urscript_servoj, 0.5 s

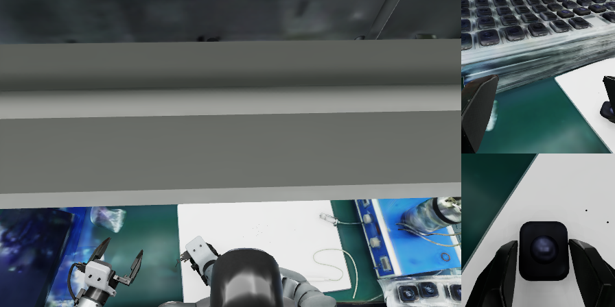R joints -41 3 64 -8 67 47 -67, 173 119 29, 53 39 -75, 60 -80 0, 40. L joints 11 19 79 -41 -23 50 -83, 156 288 195, 91 -33 -25, -34 -94 1, 82. Camera 43 46 1050, 39 -1 -92, 1 -100 2
servoj([-0.7099, 0.0547, 1.1218, -0.1323, 1.1614, 0.8216, -1.1613]) # right
rq_move(130) # right
servoj([0.1861, 0.3332, 1.3850, -0.7080, -0.4016, 0.8678, -1.4436]) # left
rq_move(0) # left

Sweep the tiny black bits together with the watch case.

servoj([-0.7077, 0.0444, 1.1466, -0.0945, 1.1198, 0.7851, -1.1078]) # right
rq_move(142) # right
